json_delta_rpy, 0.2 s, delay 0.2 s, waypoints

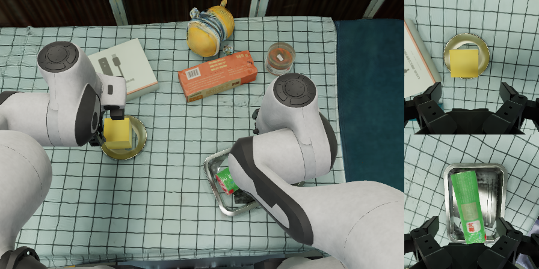R 316 -171 175, 2 -1 -100, -95 -31 -2, 85. L 397 223 172, 3 0 -100, -100 0 -3, 85. Camera 20 -5 1107, 34 -1 -94, -4 -100 0

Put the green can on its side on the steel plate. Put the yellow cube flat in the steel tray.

{"right": {"position": {"x": -1.1, "y": 22.1, "z": -76.0}, "rotation": {"roll": 0.5, "pitch": 1.1, "yaw": 11.0}}, "left": {"position": {"x": 21.3, "y": -16.9, "z": -76.0}, "rotation": {"roll": -0.2, "pitch": 1.6, "yaw": 1.0}}}
